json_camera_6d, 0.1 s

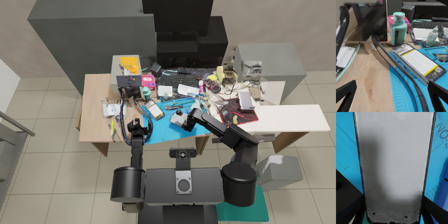R 130 84 1270, -15 40 91, 49 -76 42, 72. L -173 61 1248, 0 -65 76, 100 -2 -2, 99. Camera 1207, -2 -49 -87
{"right": {"position": [0.130, 0.084, 1.270], "rotation": [-0.858, -0.509, 0.076, 0.491, -0.765, 0.417], "gripper": 0.072}, "left": {"position": [-0.173, 0.061, 1.248], "rotation": [-0.027, -0.757, -0.653, 1.000, -0.018, -0.021], "gripper": 0.099}}

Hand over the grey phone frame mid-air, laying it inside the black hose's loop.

{"right": {"position": [0.129, 0.085, 1.268], "rotation": [-0.860, -0.505, 0.069, 0.483, -0.765, 0.425], "gripper": 0.032}, "left": {"position": [-0.173, 0.061, 1.248], "rotation": [-0.027, -0.757, -0.653, 1.000, -0.018, -0.021], "gripper": 0.099}}
